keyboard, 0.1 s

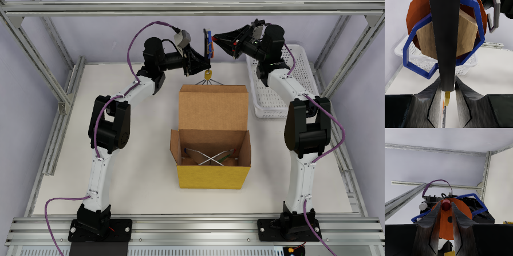R 82 629 733, -78 -3 63, 2 100 7, 14. L 49 706 694, 98 -7 17, 16 -9 -98, 18. Camera 954, -1 86 51, 100 1 0

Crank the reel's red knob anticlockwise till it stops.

R> r1 s2 x14 L> f2 w2 x18
